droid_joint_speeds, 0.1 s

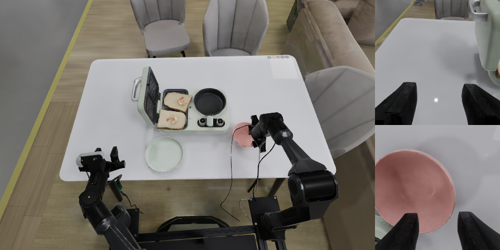R joints 9 91 -63 0 54 89, 329 -250 117, 19 1 -98, -97 -15 -19, 36. L joints 48 33 -17 -71 40 82, 226 334 218, 92 9 -37, 10 -100 -2, 43. Camera -84 15 957, 50 2 -87, 1 -100 -2

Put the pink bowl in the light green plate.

[-0.01, -0.02, 0.01, 0.03, 0.02, -0.05, 0.59, 0.00, 0.00, 0.00, 0.00, 0.00, 0.00, 0.49]
